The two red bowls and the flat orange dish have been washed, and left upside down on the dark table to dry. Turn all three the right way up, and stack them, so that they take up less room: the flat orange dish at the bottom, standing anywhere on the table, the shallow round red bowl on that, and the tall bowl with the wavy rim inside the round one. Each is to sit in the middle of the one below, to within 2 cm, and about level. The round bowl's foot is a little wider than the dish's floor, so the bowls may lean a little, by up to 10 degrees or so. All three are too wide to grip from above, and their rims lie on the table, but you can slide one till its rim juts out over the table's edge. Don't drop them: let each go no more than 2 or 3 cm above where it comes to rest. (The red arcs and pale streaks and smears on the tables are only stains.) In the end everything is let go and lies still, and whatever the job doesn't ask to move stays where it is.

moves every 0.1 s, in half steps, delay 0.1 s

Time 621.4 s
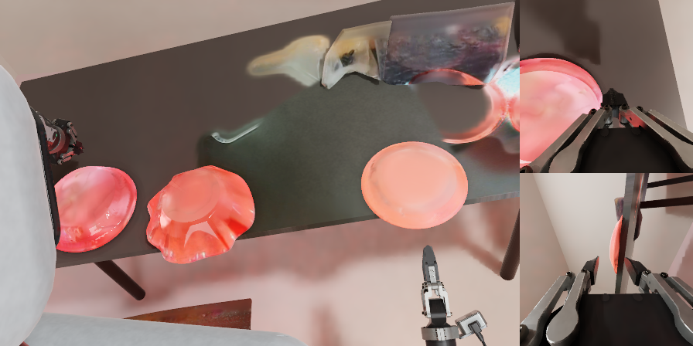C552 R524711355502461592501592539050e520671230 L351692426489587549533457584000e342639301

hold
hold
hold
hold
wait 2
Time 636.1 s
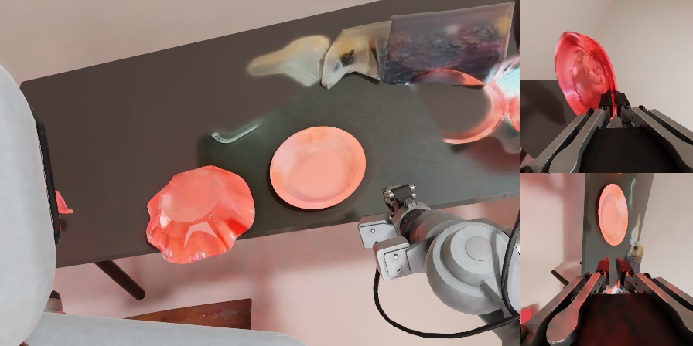C552 R509681366481560577486420559017e574638233 L354660372470486595585450519004e360644216

L492502495463480615496e548516479
L484502493464476617496e527508487
L488496496465478614496
L492498497465482608496
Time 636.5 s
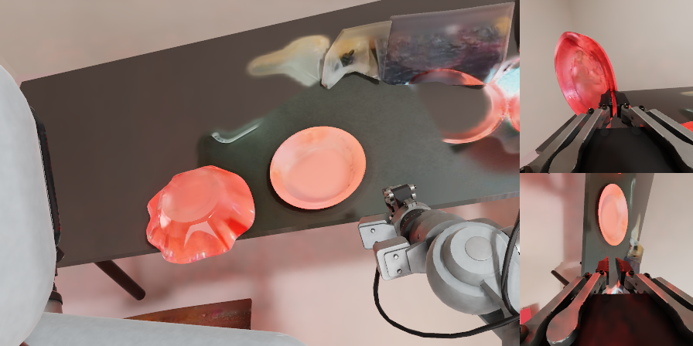C552 R509681366481560577486420559017e574638233 L354660371470486594592521532004e364645214

L495498498468484600496
L497498497469486598496
L501500497473488584496
L503502497474490572496
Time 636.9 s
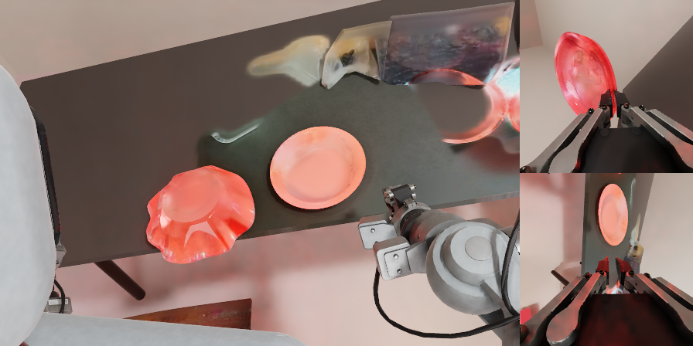C552 R509681366481560577486420559017e574638233 L352659371469486594541587527004e359642215

L526506501481500540496
L546510503485508512496
L566510504484514504496
L577510504483516507496
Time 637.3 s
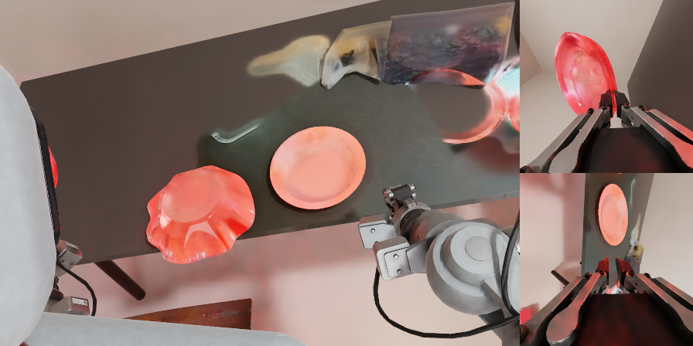C552 R509681366481560577486420559017e574638233 L359661372474492596524596514004e353638217

L581510505483516507496
L555508502488512502496
L555506502488512502496
L566510504484514504496e499502503
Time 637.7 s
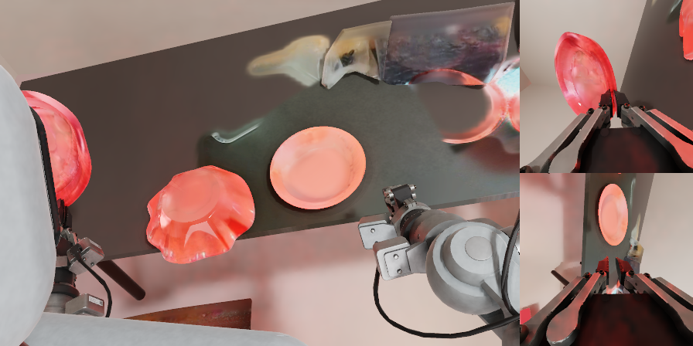C552 R509681366481560577486420559017e574638233 L371663373482502598521598502004e349636218

L581508505483516505496e504510505
L555502504490510502496
L558500505490512502496
L569508507485514506496
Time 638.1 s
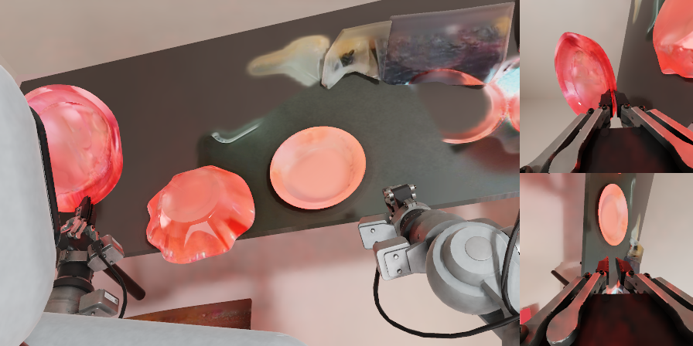C552 R509681366481560577486420559017e574638233 L383666374490512599517598489004e349638220

L582504507483516507496e509524518
L560500505488512502496e532530498
L556500506489510500496
L566504509487514505496
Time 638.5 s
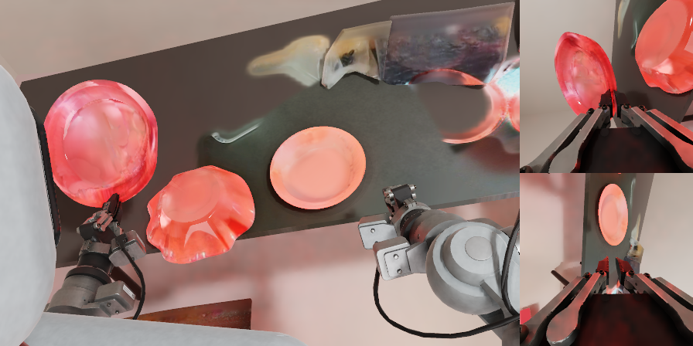C552 R509681366481560577486420559017e574638233 L395668375498523597512597477004e350641224

L581504509485518506496e511536534
L560500505488512502496e534538510
L558500505489510500496
L569504507486514503496
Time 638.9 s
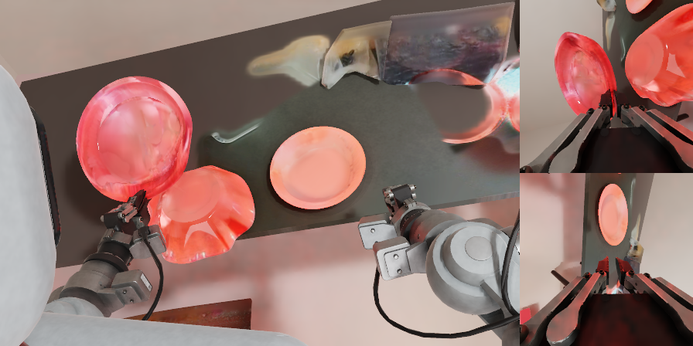C552 R509681366481560577486420559017e574638233 L407670376505534594506594466004e353648229

L581504509485516506496e529550551
L559496507491512504496e548546524
L560498506489510500496
L567506506484514504496
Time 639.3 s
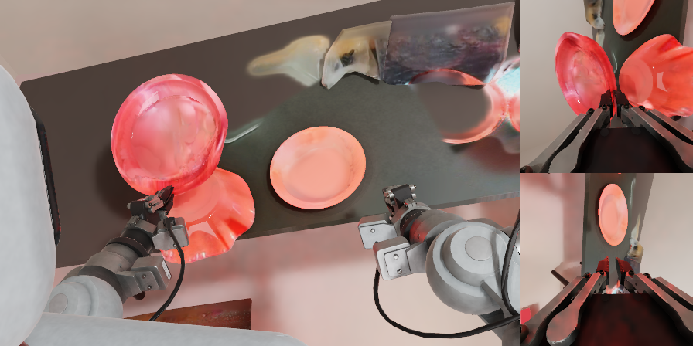C552 R509681366481560577486420559017e574638233 L419673377511544589499589455004e359656238

L583504509484518504496e545550566
L559500509491512504496e553542537
L557508508490510502496
L565518507485514506496
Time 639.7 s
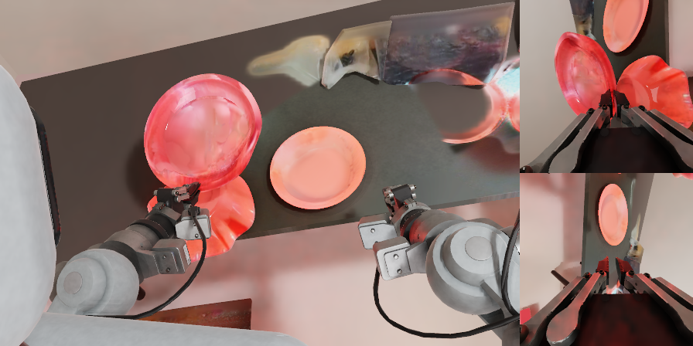C552 R509681366481560577486420559017e574638233 L431675378517554583492584447004e366663248

L578520508483516505496e547534576
L559508509488512502496e544526552
L557512508488512502496
L563522508485514506496
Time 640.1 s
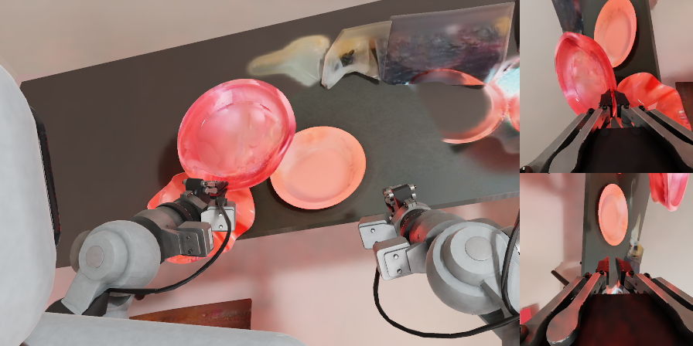C552 R509681366481560577486420559017e574638233 L443678379522563574484577439004e373668261

L576524509483516507496
L557516508489512504496
L556516506491512504496e507498568
L563526503485514506496e509494583
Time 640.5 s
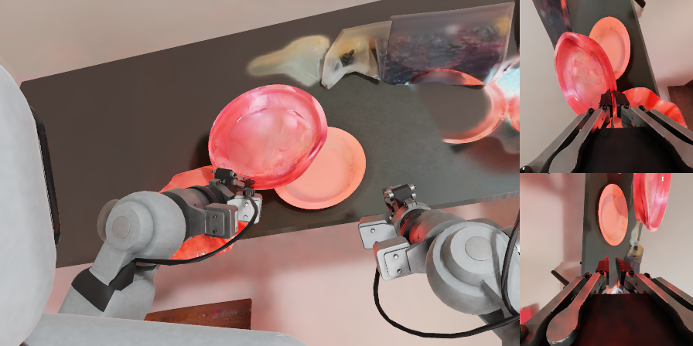C552 R509681366481560577486420559017e574638233 L455683380526571565477570433004e380670274

L573528506481518507496
L552516508489512504496
L542530507493510503496e502490549
L544552502489510504496e497488546
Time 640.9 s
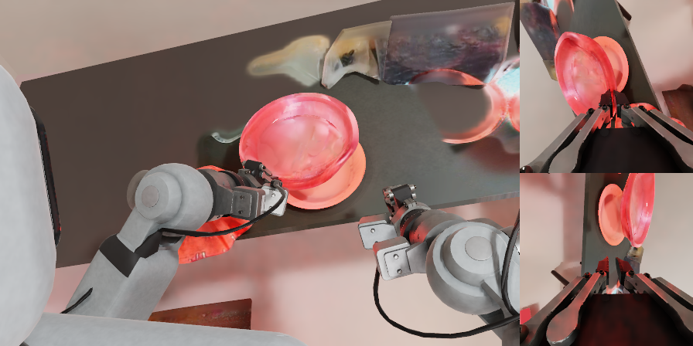C552 R509681366481560577486420559017e574638233 L466687381529578556469563429004e382669286

L527558502493506505496
L513550501
L502538495e482496498
L503528490e481494505
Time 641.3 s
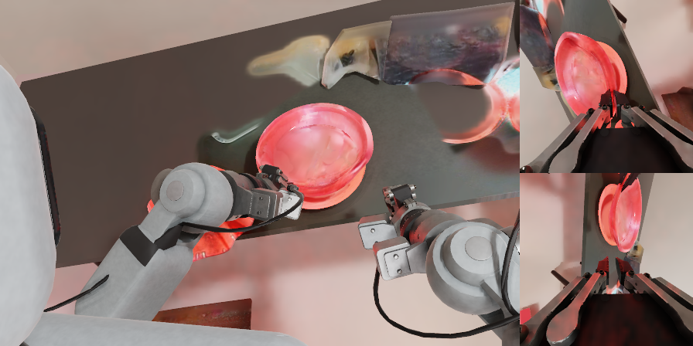C552 R509681366481560577486420559017e574638233 L469697382529580553466560428004e381668289

L501512497498502501518
L503506497498502501518
L501504497500502500515
hold
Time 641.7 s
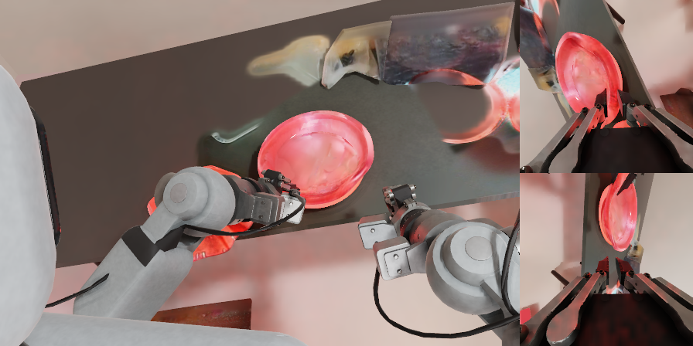C552 R509681366481560577486420559017e574638233 L469698382529580553466560428020e380667290

L501504497
L500504496
L500504496
L497494493
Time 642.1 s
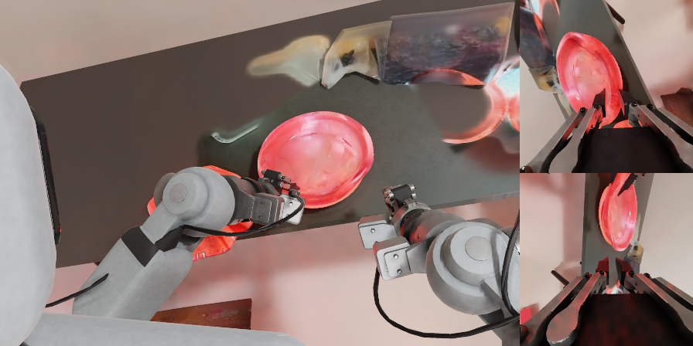C552 R509681366481560577486420559017e574638233 L469698382529580552466560428021e379667289

L495484487
L486470475502500499500
L478460466506498498500
L467470459515496494529
